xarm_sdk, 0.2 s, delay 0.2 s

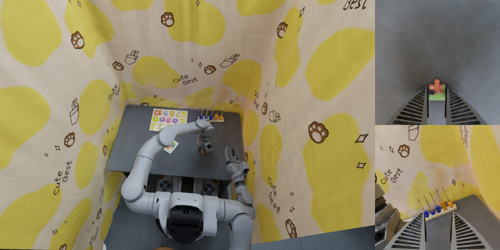R 426 -262 212, 97 16 -17, 7 -91 -41, 47. L 499 -89 17, -1 0 -100, -44 90 1, 31. Camera -159 3 1384, 54 2 -84, 8 -100 2
right.set_servo_cartesian([426.3, -262.0, 212.4, -112.8, -63.3, -60.3])
right.set_gripper_position(335)
left.set_servo_cartesian([499.2, -88.8, 16.9, 179.6, -0.3, -153.8])
left.set_gripper_position(223)

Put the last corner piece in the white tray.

right.set_servo_cartesian([426.5, -261.8, 212.6, -112.7, -63.3, -60.4])
left.set_servo_cartesian([499.5, -87.6, 13.9, 179.4, -0.1, -154.0])
left.set_gripper_position(227)
